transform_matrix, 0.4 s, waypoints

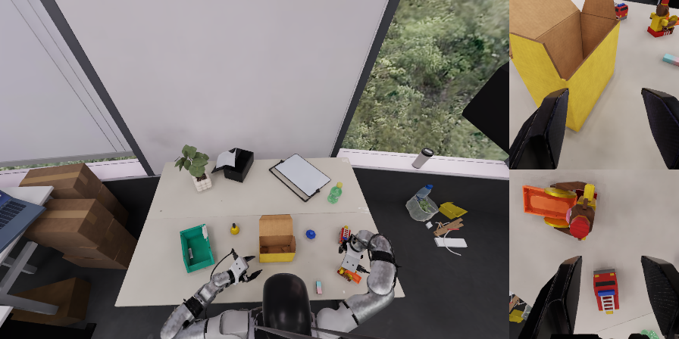R 261 -289 136, 3 2 -100, 47 88 4, 44. L 214 80 135, 49 -80 -34, -85 -52 2, 55. Camera -57 70 1039, 65 3 -76, 3 -100 -1
right matrix: -0.884 0.466 0.030 0.261 0.467 0.884 0.024 -0.289 -0.016 0.035 -0.999 0.136; gripper: 0.044
left matrix: 0.192 -0.852 0.487 0.214 -0.283 -0.523 -0.804 0.080 0.940 0.016 -0.341 0.135; gripper: 0.055

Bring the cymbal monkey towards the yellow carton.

right matrix: -0.845 0.532 -0.049 0.244 0.533 0.846 0.007 -0.311 0.045 -0.020 -0.999 0.132; gripper: 0.045
left matrix: 0.192 -0.852 0.488 0.214 -0.282 -0.524 -0.804 0.079 0.940 0.016 -0.341 0.135
